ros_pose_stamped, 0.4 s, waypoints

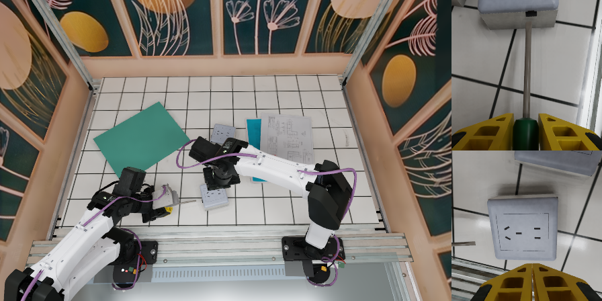R 188 0 120, 9 14 -99, 21 -97 -11, 0. L 138 169 63, 19 -57 -80, -97 -22 -8, 18. Camera -142 -20 933, 49 -1 -87, -2 -100 0
right_pose: {position: {x: 0.1878, y: 0.0002, z: 0.1202}, orientation: {x: -0.991, y: -0.104, z: -0.054, w: 0.063}}
right_gripper: {position: 0.0000}
left_pose: {position: {x: 0.1378, y: 0.1690, z: 0.0631}, orientation: {x: 0.733, y: -0.602, z: 0.269, w: 0.168}}
left_gripper: {position: 0.0181}

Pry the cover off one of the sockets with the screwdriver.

right_pose: {position: {x: 0.1807, y: 0.0025, z: 0.1095}, orientation: {x: -0.992, y: -0.104, z: -0.042, w: 0.054}}
left_pose: {position: {x: 0.1354, y: 0.1666, z: 0.0748}, orientation: {x: 0.724, y: -0.613, z: 0.268, w: 0.165}}
left_gripper: {position: 0.0000}
